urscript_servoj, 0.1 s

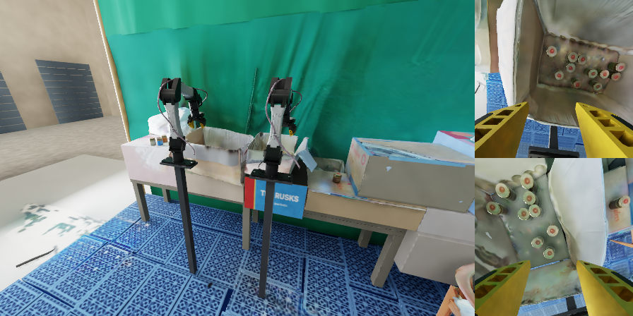R joints -2 97 81 -61 6 16, 358 -303 469, 22 -10 -97, -33 -94 2, 64. L joints 7 87 72 -60 0 0, 321 318 479, 27 4 -96, 14 -99 0, 64. Camera -818 -370 767, 88 30 -38, 32 -95 0
servoj([-0.0397, 1.6914, 1.4131, -1.0666, 0.0968, 0.2837]) # right
rq_move(81) # right
servoj([0.1292, 1.5141, 1.2640, -1.0432, 0.0000, -0.0048]) # left
rq_move(82) # left

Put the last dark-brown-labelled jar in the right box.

servoj([-0.1653, 1.6741, 1.3714, -0.9981, 0.0598, 0.1631]) # right
rq_move(82) # right
rq_move(81) # left
